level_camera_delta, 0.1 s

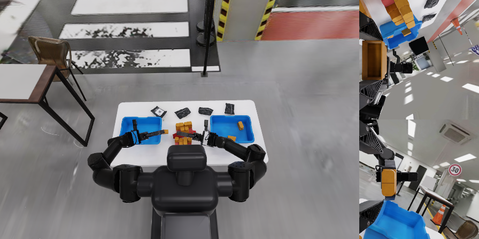R -42 1211 624, -98 -7 19, 2 89 46, 77. L -135 1218 637, 97 -4 22, 6 -90 -44, 62. Camera 1437, -2 86 52, 100 2 0

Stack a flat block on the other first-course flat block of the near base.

R500500500500500500501 L506495500501501496459
